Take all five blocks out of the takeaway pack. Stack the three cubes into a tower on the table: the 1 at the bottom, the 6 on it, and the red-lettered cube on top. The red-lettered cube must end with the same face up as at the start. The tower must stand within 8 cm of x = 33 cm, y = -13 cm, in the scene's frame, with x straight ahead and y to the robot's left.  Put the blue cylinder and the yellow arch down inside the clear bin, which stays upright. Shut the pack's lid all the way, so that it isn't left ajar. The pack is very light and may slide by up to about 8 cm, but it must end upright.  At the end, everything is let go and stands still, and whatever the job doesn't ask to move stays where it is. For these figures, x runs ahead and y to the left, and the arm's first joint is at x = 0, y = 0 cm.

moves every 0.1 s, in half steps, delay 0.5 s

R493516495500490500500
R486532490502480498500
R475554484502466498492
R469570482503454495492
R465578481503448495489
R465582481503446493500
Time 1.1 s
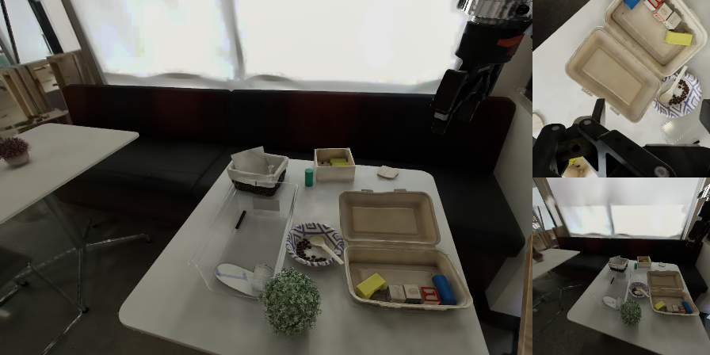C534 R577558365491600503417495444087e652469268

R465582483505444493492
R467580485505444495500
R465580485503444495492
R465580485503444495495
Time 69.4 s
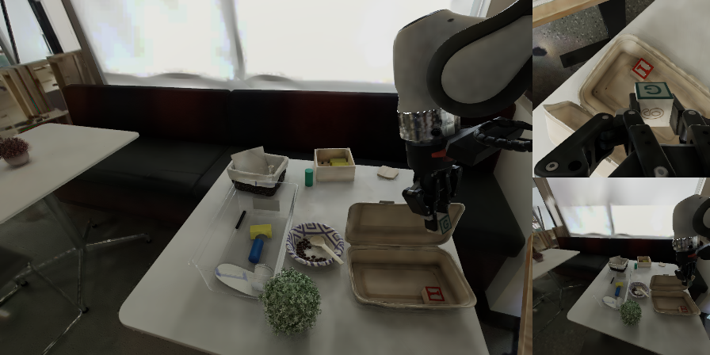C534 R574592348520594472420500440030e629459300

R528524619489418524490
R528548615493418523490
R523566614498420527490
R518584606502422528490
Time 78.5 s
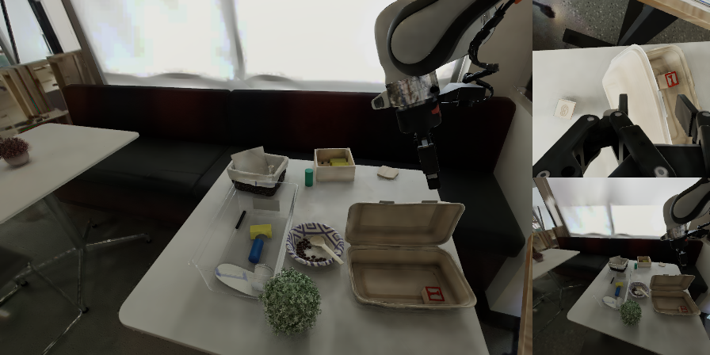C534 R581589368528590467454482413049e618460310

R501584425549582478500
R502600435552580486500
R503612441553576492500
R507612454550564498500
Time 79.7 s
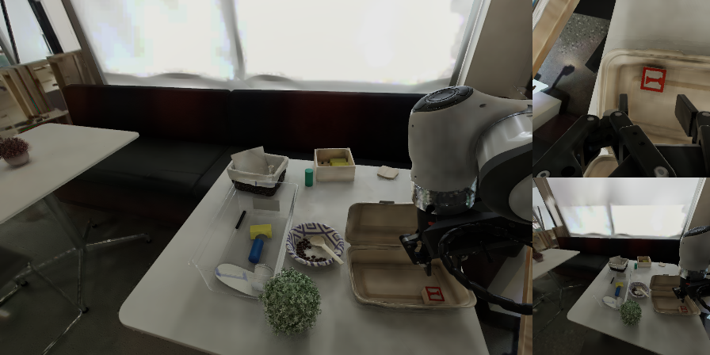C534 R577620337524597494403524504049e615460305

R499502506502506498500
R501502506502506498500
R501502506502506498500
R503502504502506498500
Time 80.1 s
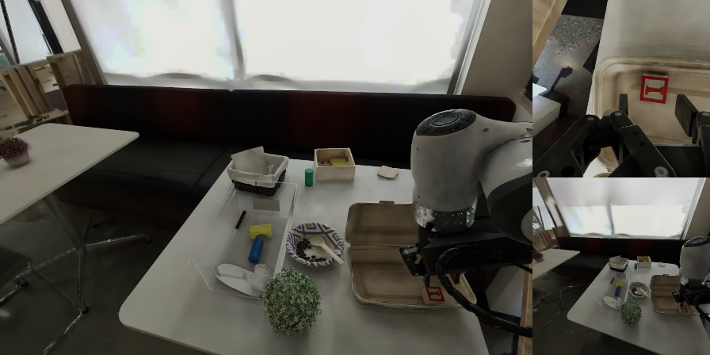C534 R578627336523597495403524508049e607462310

hold
hold
hold
hold
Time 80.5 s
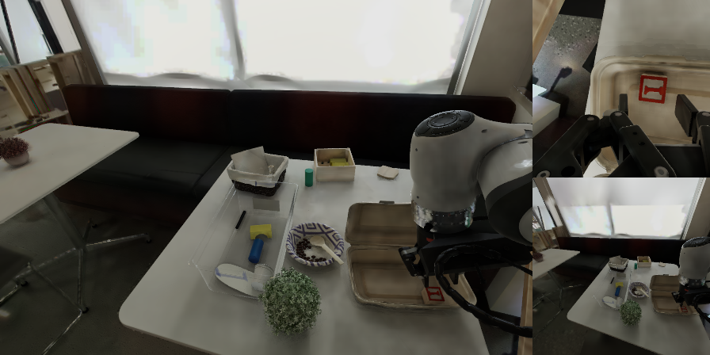C534 R577627336523597495403524509049e607462311

hold
hold
R502512500501500506500
R502528500502500514500
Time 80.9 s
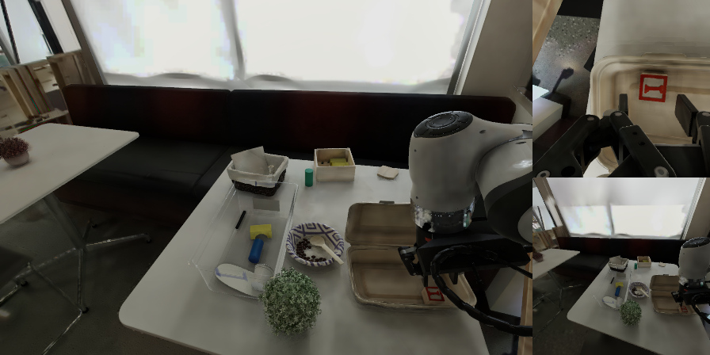C534 R577627336524597495404524511049e606462311

R502544498503502522500
R507552493502504524500
R509546491499504522500
R504540489499502518500
R499532490500502516500
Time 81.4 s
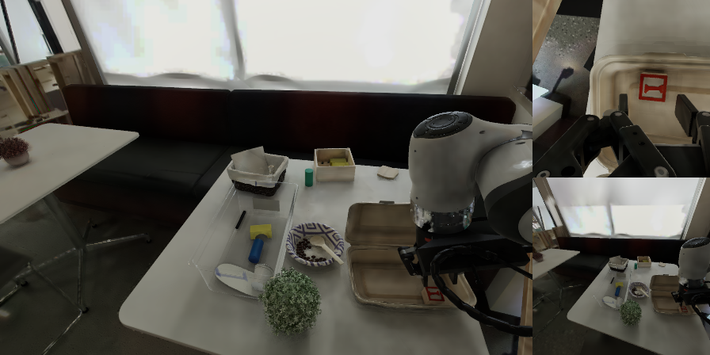C534 R577628337523597496403523511049e606463312

R497528490500500514500
R497524490502500512500
R497518490501500510500
R497516492501500510500
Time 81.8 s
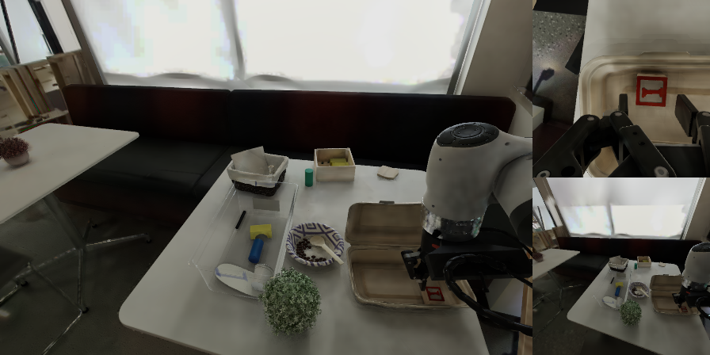C534 R578634337512599497401512512049e600466319

R497516494502500512500
R499514496501500510500
R502508498501500508500
hold
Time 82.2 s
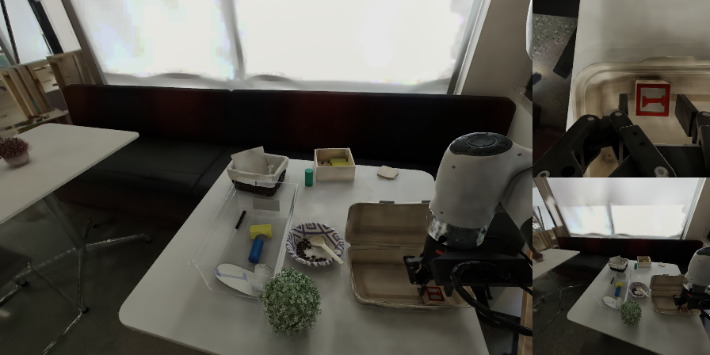C534 R578638337506600497401506512049e593470323

Re485506492
R499496504e488502490
R496496503
R496498501
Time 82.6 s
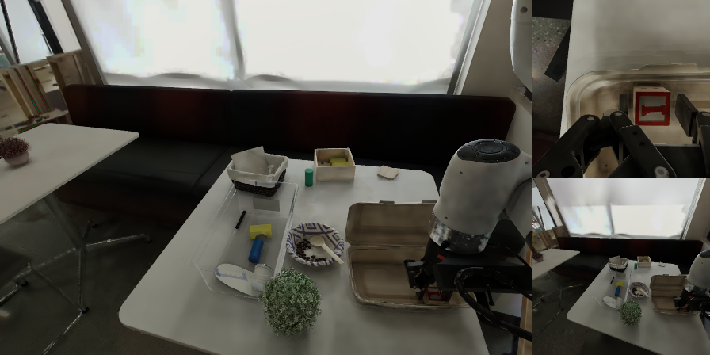C534 R578641336502600497401502513049e588473325

R498498498
hold
hold
hold
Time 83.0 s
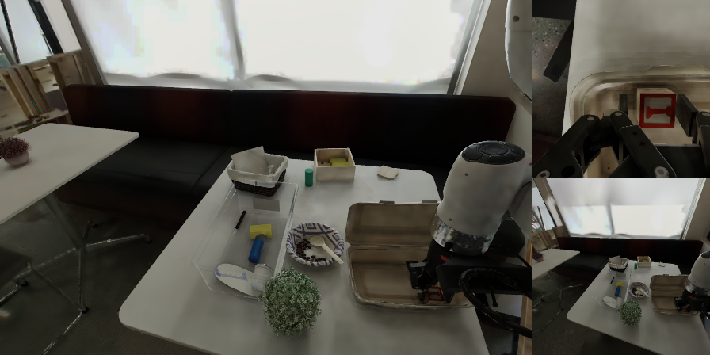C534 R578641336501600497401501512049e586474325

hold
hold
hold
R500500498500500500460
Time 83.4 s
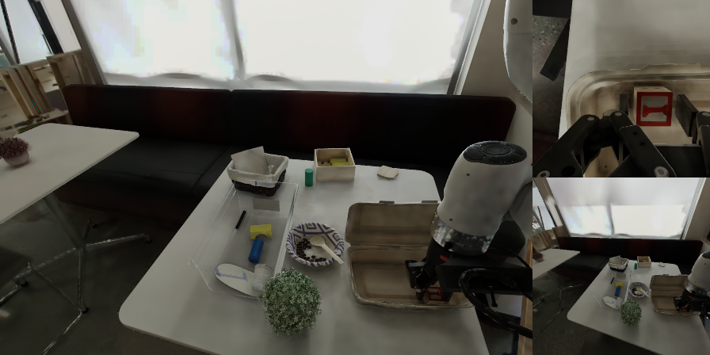C534 R577641336500600498401500512049e585475325

R500500498500500500460
R500500498500500500460
R500500500500500500463
R500500500500500500469
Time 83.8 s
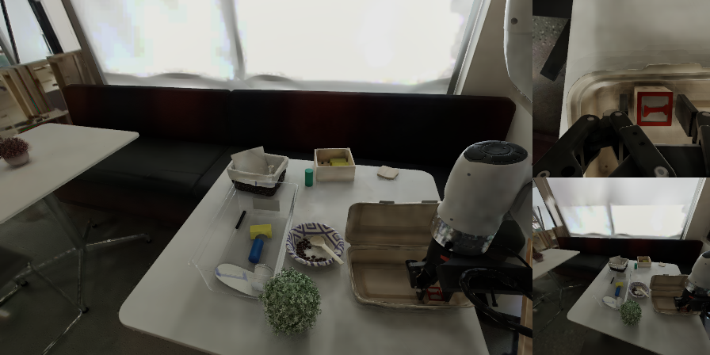C534 R578641336500600498401500512049e585475325

R500500500500500500469
R500500500500500500469
hold
hold
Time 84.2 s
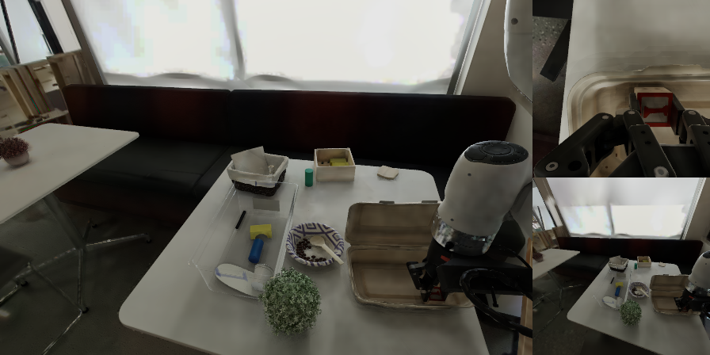C534 R578641336500600498401500512030e585475325

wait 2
R498486500499500492490
R498472500498500486490
R496458503499500478490
R495444509498500476490
R493430519502500473490
R498420525502502471490
R500406524496492472490
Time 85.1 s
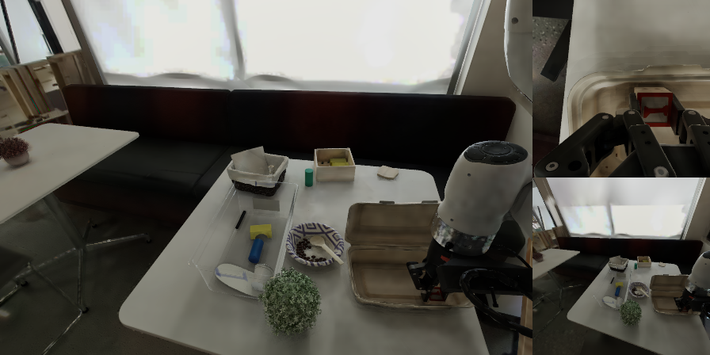C534 R578641336501600497401502512030e587474324

R501396520486482476490
R504380526475464482490
R507366531465450485490
R510358539458436492490
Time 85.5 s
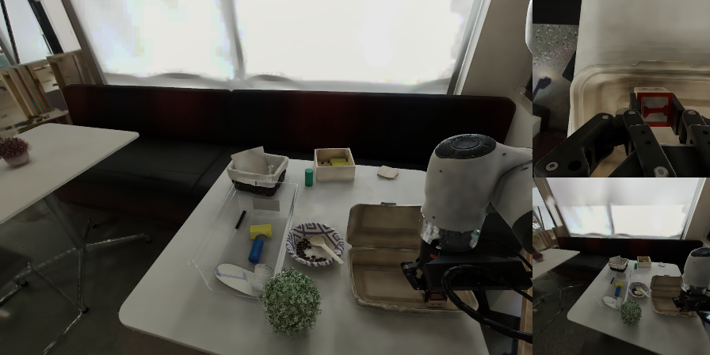C534 R576635335516599495402516514030e599467320

R508354541453426497490
R511358543450420504490
R510362541449418508490
R509374543449416514490
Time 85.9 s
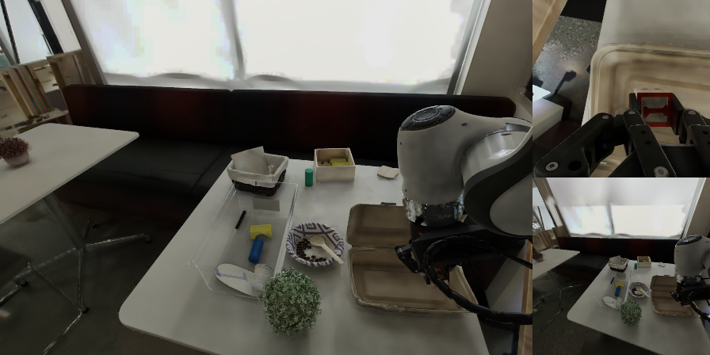C534 R576623338527596490404528503030e608462310

R507382545452414517490
R506400554455412521490
R508416564457412521490
R511438575461410522490
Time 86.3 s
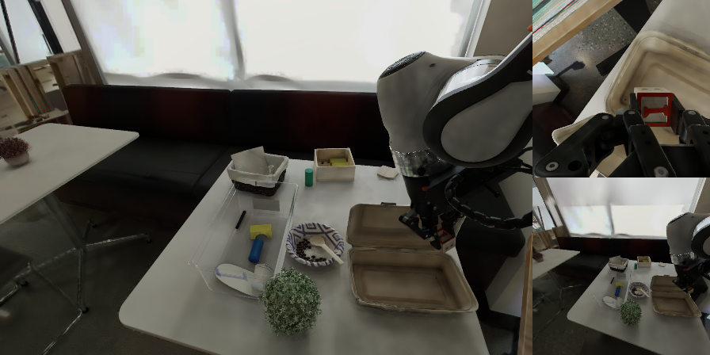C534 R578604345536592483412528463030e617459301

R515458585463408522490
R513484587467406523490
R513506587469406523490
R507534586475406524490
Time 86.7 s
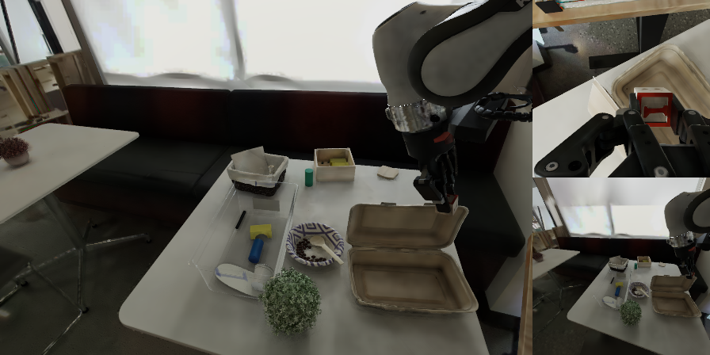C534 R580588356537590478439507421030e622459299

R505554586480406525490
R502574583486404526490
R504584578490404526490
R507596572498404527490
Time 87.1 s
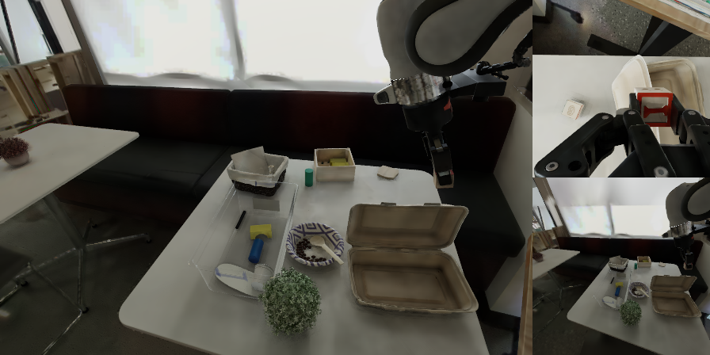C534 R583584369535592481479488403030e622459302

R508602566504404528490
R508602551514416524490
R508598539520430523490
R505584521517452518490
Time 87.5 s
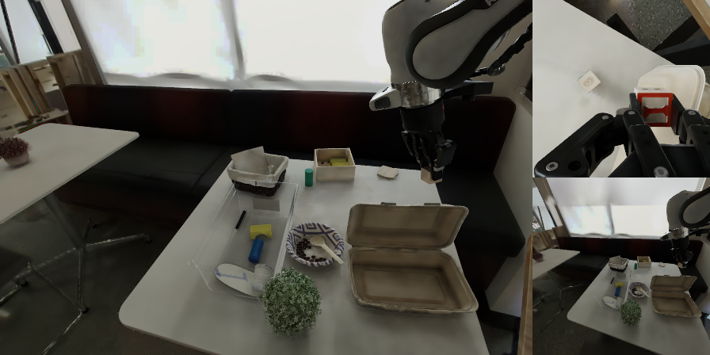C534 R584592380530595489521482404030e619459307

R502572512510470511490
R499550508505482505490
R498534512503488504490
R500518512502492502490
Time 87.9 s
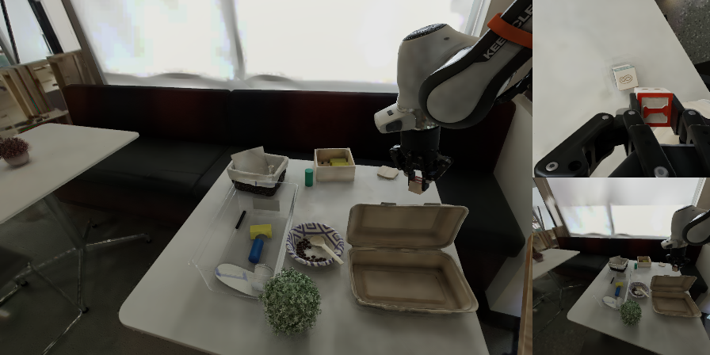C534 R585607390519598504562492422030e615461315

R502506514502494502490
R502498514
R500496514
R500496512
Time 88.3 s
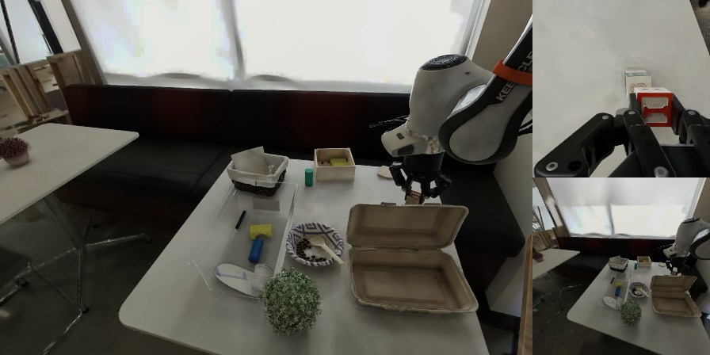C534 R585618391512599512573499431030e611464321

R500496512
R502496512
R501498510
R501498506
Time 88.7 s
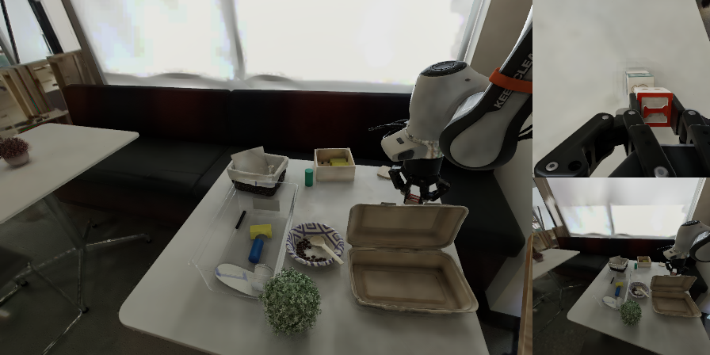C534 R585620391511599512573500432030e609465323

hold
hold
hold
hold
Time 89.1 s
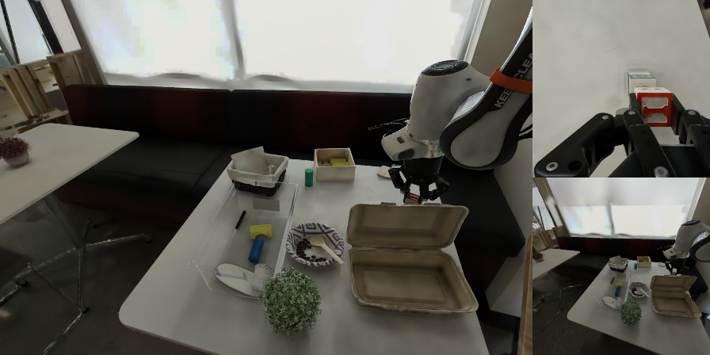C534 R585620392511599513574501433030e610465324

R498512498500494500490
R498522498500492500490
R500526498498492498490
R502530498498494498490
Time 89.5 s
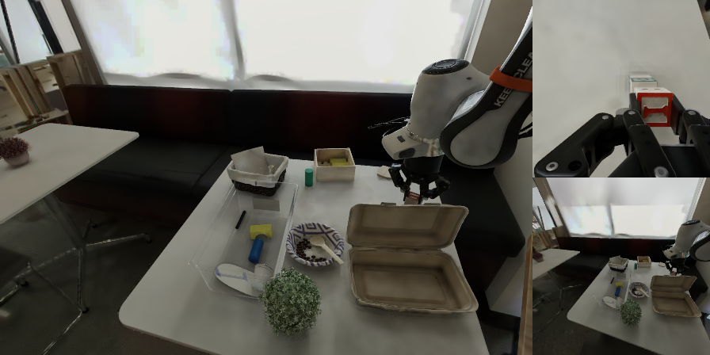C534 R585619392511599513575501433030e610465324

R502528500
R500526502
R500520502
R500518502
R501518504
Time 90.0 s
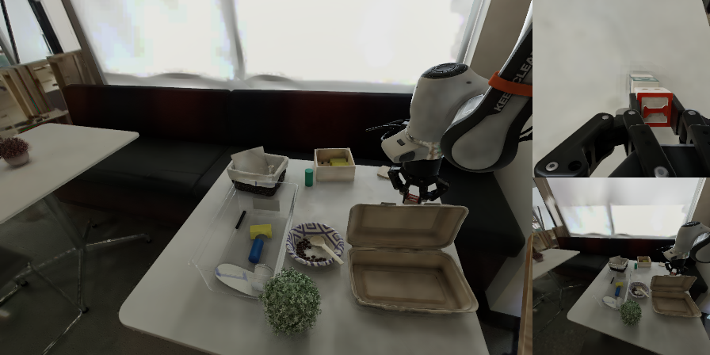C534 R585621392510599513577501436030e608466325

R501516504
R503512504
R503508504
R502504502
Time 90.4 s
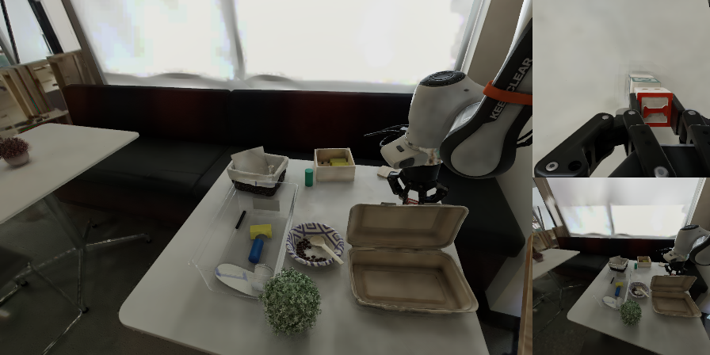C534 R585625392510599513578500438030e606467328

R502502502
hold
hold
hold
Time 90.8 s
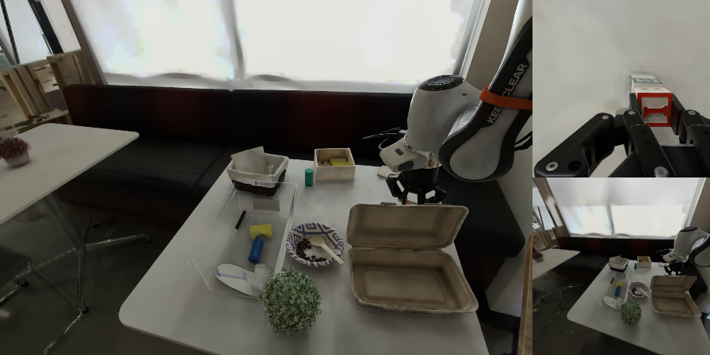C534 R585627392510599513579500438030e605468329

hold
hold
hold
hold
R498502498500500500518
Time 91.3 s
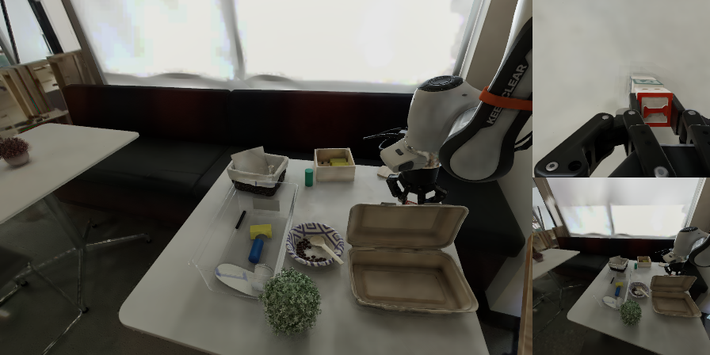C534 R585627392510599513578500438030e605468330

R498502498500498500518
R498502498500498500518
R498502500500500500513
hold
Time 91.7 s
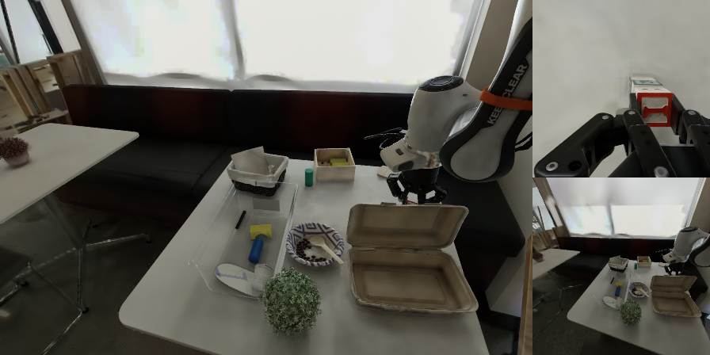C534 R585627392510599513578500437030e605468330

R498496502
R498496502
hold
hold
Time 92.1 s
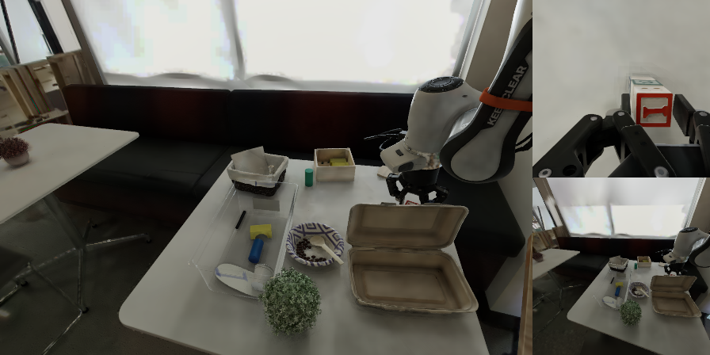C534 R585627392510599513578500437046e605469330

hold
hold
hold
R501478496
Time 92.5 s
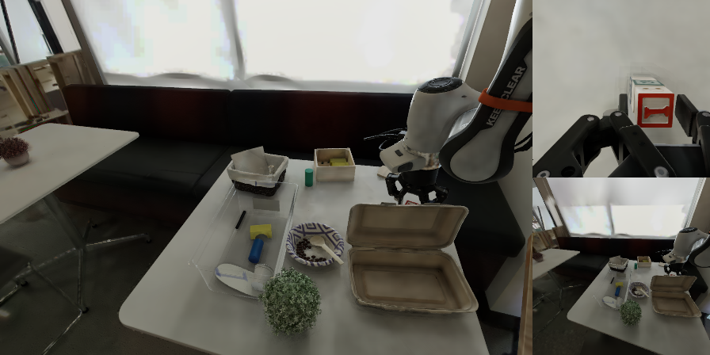C534 R585627392510599513578500437049e605468330

R501458494
R499436490498500500495
R498418484496500499495
R478396463490498500479
R463382445484498498484
R449380429480496499472
R442384422480496499482
R444402425482494501476
R451420433482494501483
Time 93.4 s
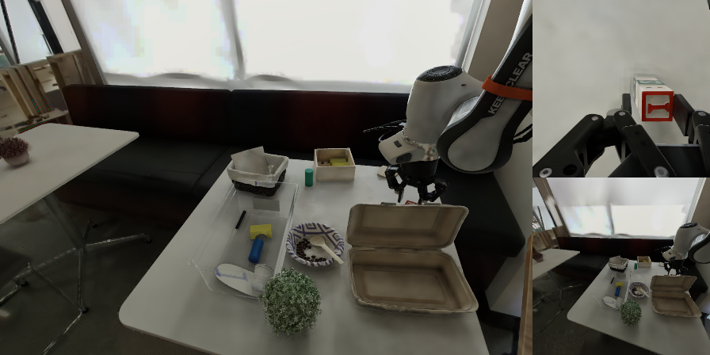C534 R584621394511598514577500436042e608466325

R465446443486494500488
R475466453488496500500
R486488462490496500500
R493504469490496500500
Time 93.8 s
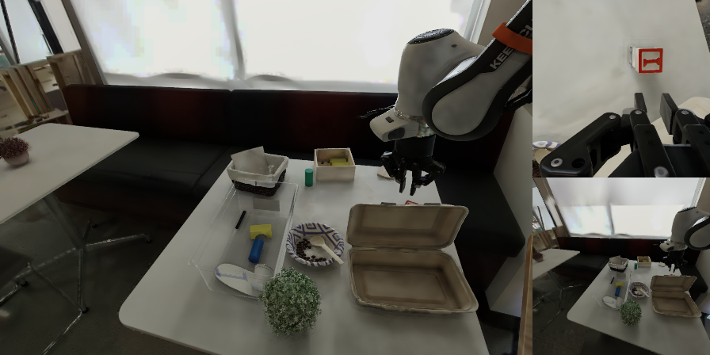C534 R576605386512599506576495435016e616461312

R498506476492498501500
R501506480492498501500
R501504482494498501500
R500504484494496501500
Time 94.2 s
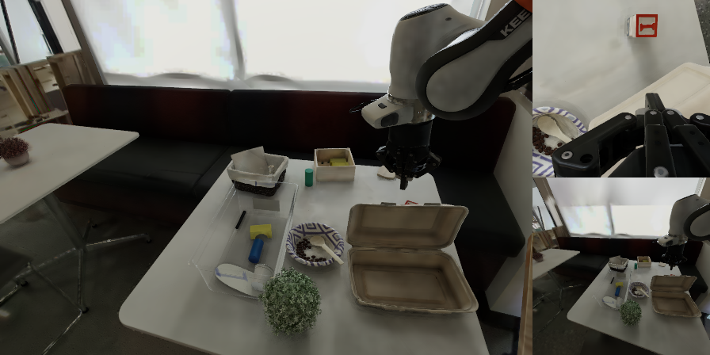C534 R570598380512599502576492436000e620459306

R500502484494496501500
R500502484494496501500
R500502486494496499500
R503500491
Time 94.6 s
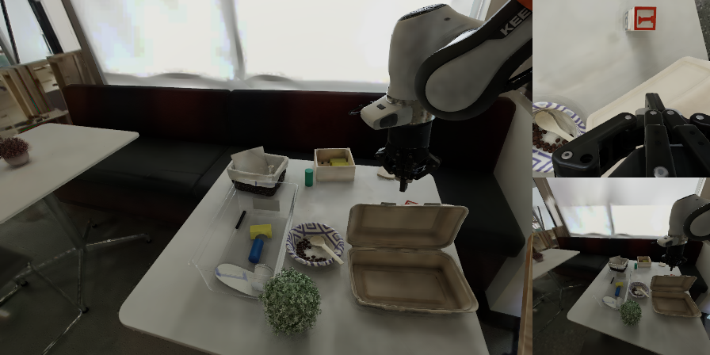C534 R569598378512599501576491436000e620459305

R503500495
hold
R503498504
R503498504
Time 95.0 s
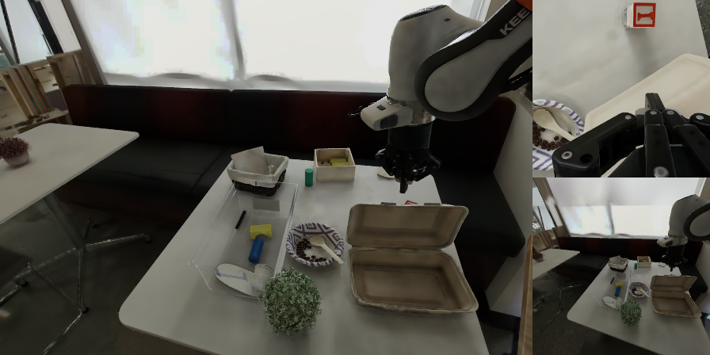C534 R569598377512599500577491436000e620459305

R501498504
hold
hold
hold
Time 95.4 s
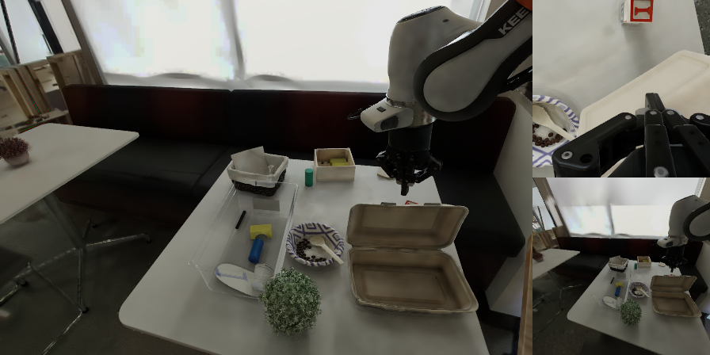C534 R569598376512599498577489438000e620459305

hold
hold
hold
hold
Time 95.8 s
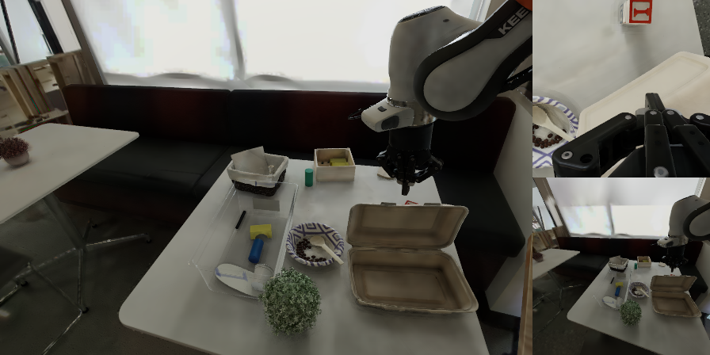C534 R569598376512599498577489438000e620459305

hold
R497508482
R495516464
R491520429
R489522399
R484526379
R483530371507504505500
R485544375507504507500
R488556380507506507500
R492570396505506505500
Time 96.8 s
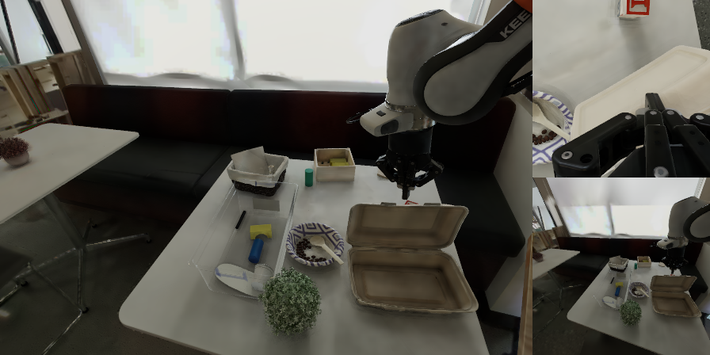C534 R568601370514599496578487439000e620459304

R492578410505506505500
R492582432503506506500
R492582449503506504500
R493572467502506502500
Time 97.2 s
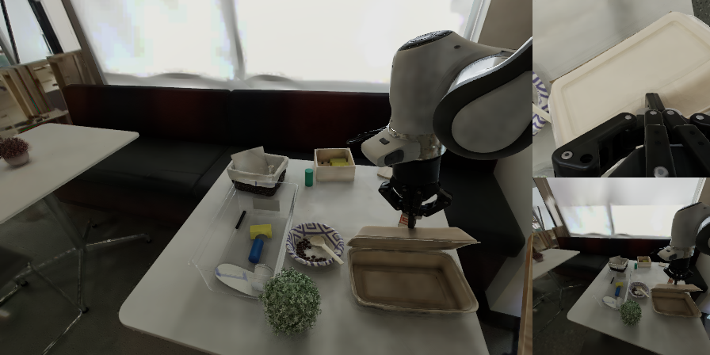C534 R565606352514599497579487440000e620459301

R495560479
R494546489
R493536493
R491530497
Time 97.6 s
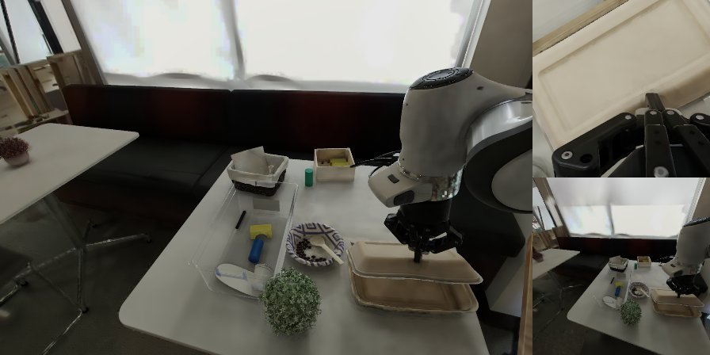C534 R565616341513599498579489439000e615459303

R492528499
R492526499
R494526501
R494520503
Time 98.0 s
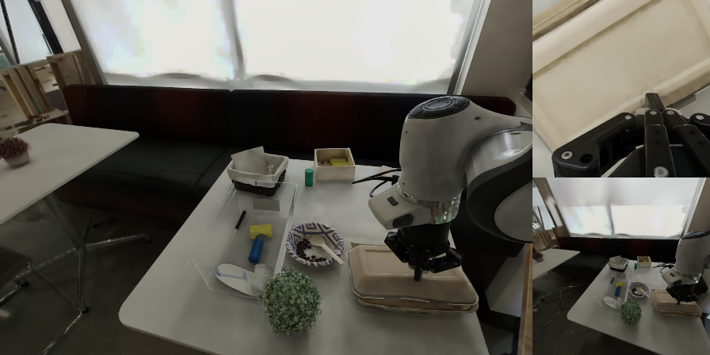C534 R565623338513599497578488438000e608461307

R494516503
R495510505
R495510505
R495510505
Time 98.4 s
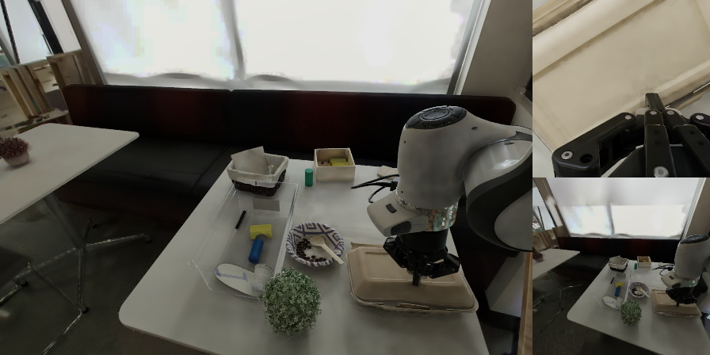C534 R565626338513599498578488438000e605462310

R496510503
R498510502
R500510500
R500510498
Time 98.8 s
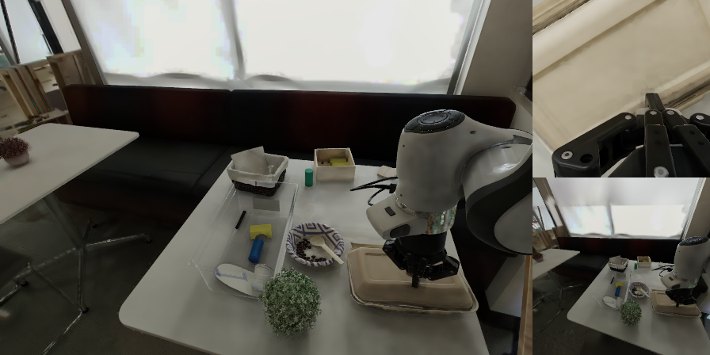C534 R565627338514599498578488438000e603463311

R500510498
R500510498
R500510498
R500510498
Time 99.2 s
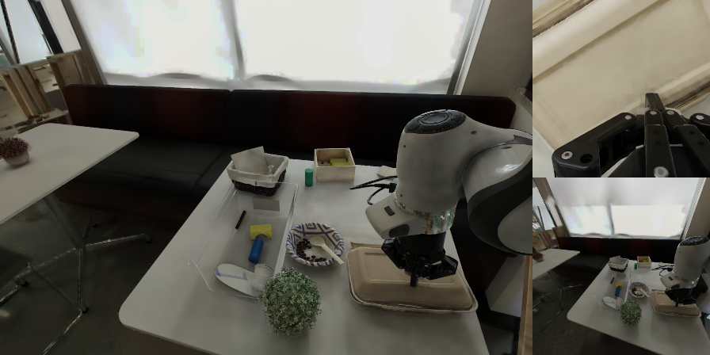C534 R564627338513599499577489438000e603463311

R500510498
R500492498500500502514
R498476500500500502508
R494456501500500502522
R494440503500500500512
R492424503498498500528
R488414502498498502518
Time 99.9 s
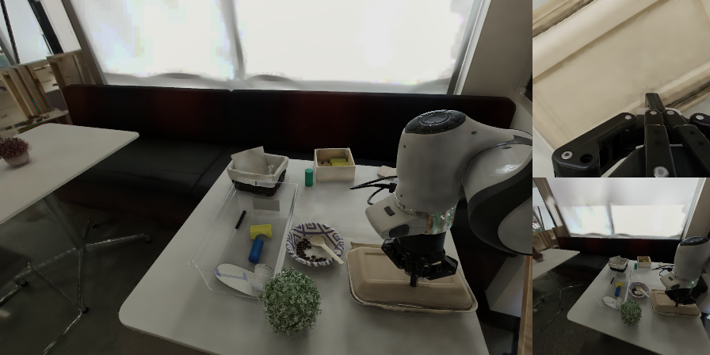C534 R564627338513599499577489438000e603463311

R488410498498496502531
R487412496498496502524
R489414496498496502531
R489414496498496502522
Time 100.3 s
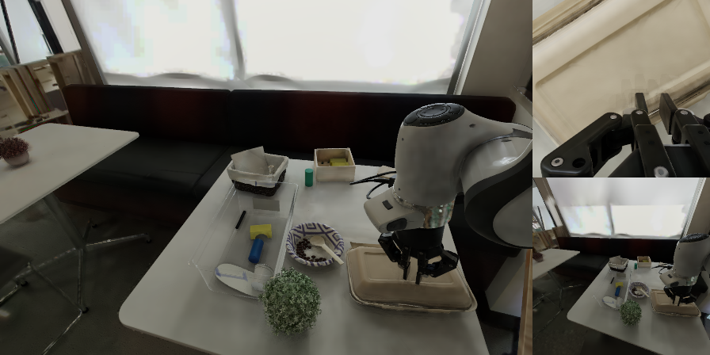C534 R563624340513599499576490436021e606462309

R491418495496496501526
R491422493496498501517
R495436491496498503518
R497448490496496503513
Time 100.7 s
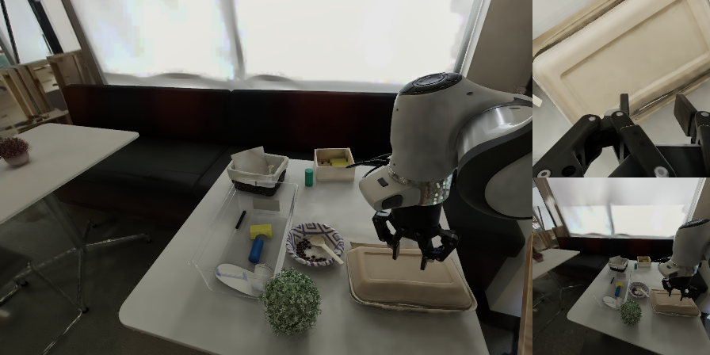C534 R560612342513599500576490436056e616459302

R502466486494496503500
R504476483494496501500
R504484483494498501500
R504486483494498501500
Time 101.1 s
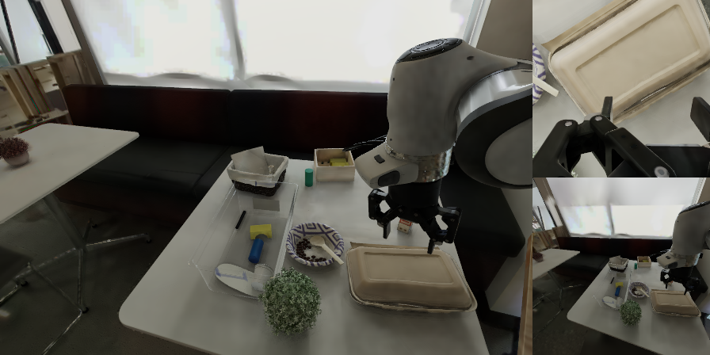C534 R558602344513599501576491436083e623459297

R504486483494498501500
R504486483494498501500
R502488488
R503490491
